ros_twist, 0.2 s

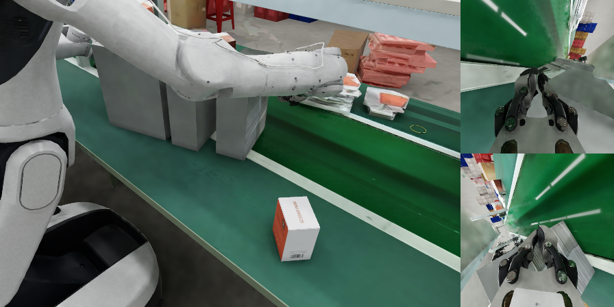R 560 -389 139, 47 64 -61, -35 -49 -79, 0. L 413 161 78, 51 -70 -50, 29 -41 87, 0. Camera -224 -823 561, 62 51 -60, 65 -76 4

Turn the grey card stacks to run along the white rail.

right_twist: {linear: {x: 0.003, y: 0.003, z: 0.002}, angular: {x: 0.00, y: 0.00, z: 0.00}}
right_gripper: {position: 0.000}
left_twist: {linear: {x: 0.002, y: -0.004, z: -0.001}, angular: {x: 0.00, y: 0.00, z: 0.00}}
left_gripper: {position: 0.000}
